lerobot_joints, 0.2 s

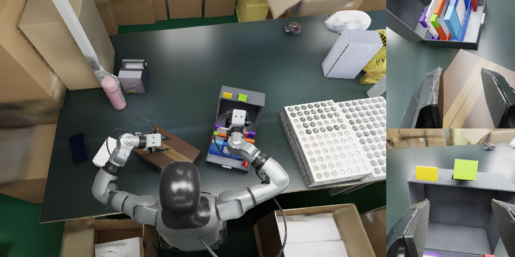R joints -53 -80 34 -25 100 14 -60, 385 -224 283, 95 -22 -23, -21 -98 5, 60. L joints -54 75 -22 -15 -41 24 -65, 278 78 238, 15 -82 -55, -95 2 -30, 36. Camera -131 -30 1120, 47 0 -88, -5 -100 -2
{"right_j1.pos": -52.9, "right_j2.pos": -79.9, "right_j3.pos": 34.2, "right_j4.pos": -25.2, "right_j5.pos": 100.5, "right_j6.pos": 14.3, "right_j7.pos": -60.1, "right_grip.pos": 75, "left_j1.pos": -53.7, "left_j2.pos": 74.7, "left_j3.pos": -22.3, "left_j4.pos": -15.5, "left_j5.pos": -41.3, "left_j6.pos": 24.4, "left_j7.pos": -64.6, "left_grip.pos": 46}

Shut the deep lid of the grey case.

{"right_j1.pos": -57.9, "right_j2.pos": -73.5, "right_j3.pos": 32.3, "right_j4.pos": -19.1, "right_j5.pos": 98.6, "right_j6.pos": 21.0, "right_j7.pos": -62.2, "right_grip.pos": 75, "left_j1.pos": -53.7, "left_j2.pos": 74.7, "left_j3.pos": -22.3, "left_j4.pos": -15.5, "left_j5.pos": -41.3, "left_j6.pos": 24.4, "left_j7.pos": -64.6, "left_grip.pos": 46}
